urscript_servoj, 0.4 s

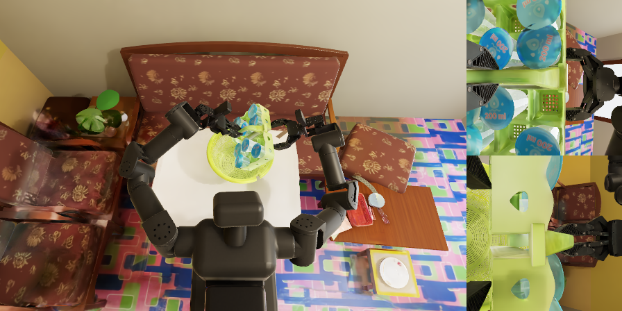R joints -48 -44 24 -85 -28 25 88, 514 -143 305, -6 91 -41, 100 6 -1, 108. L joints -83 36 -60 -99 45 58 -54, 511 -12 341, 7 -74 -67, -100 -8 -1, 18. Camera -119 1 1333, 46 1 -89, 3 -100 0
servoj([-0.8317, -0.7625, 0.4255, -1.4833, -0.4824, 0.4380, 1.5381]) # right
rq_move(0) # right
servoj([-1.4474, 0.6341, -1.0416, -1.7272, 0.7921, 1.0164, -0.9382]) # left
rq_move(213) # left

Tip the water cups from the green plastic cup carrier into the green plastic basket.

servoj([-0.9324, -0.8043, 0.5057, -1.5511, -0.4950, 0.5275, 1.5156]) # right
servoj([-1.0837, 0.7408, -0.8989, -1.7410, 0.8682, 0.6012, -0.8614]) # left
rq_move(255) # left
